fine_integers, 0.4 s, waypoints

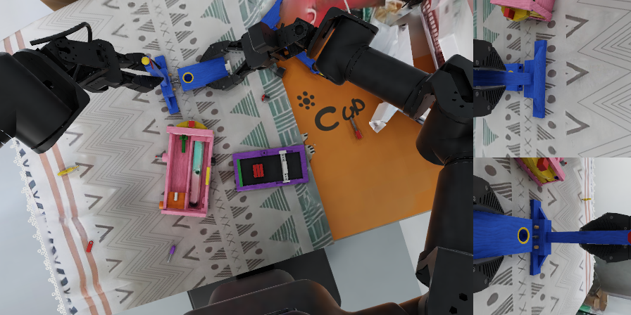R 491 -57 19, 3 87 -48, 100 -4 0, 56. L 498 59 113, -2 -50 -86, 100 -3 -1, 20. Camera 271 -55 808, -1 -1 -100, -31 -95 1
49077,-5729,1906,-16081,-15448,-9470,5595,49806,5856,11263,19623,19007,-5379,2023

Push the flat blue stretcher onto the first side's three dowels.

49306,-5718,1520,-15950,-15229,-9502,1568,49810,5856,11264,19622,19007,-5377,0
